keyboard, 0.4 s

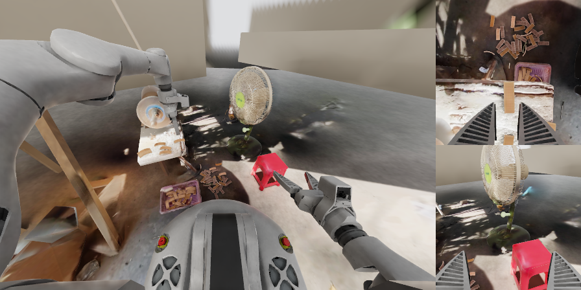R 301 424 294, 2 38 93, 100 1 -3, 119. L -241 425 600, 0 100 0, 33 0 -94, 33. Base. Camera 979, 0 67 74, 100 0 0

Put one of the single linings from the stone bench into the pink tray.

L> f18 w1 z14
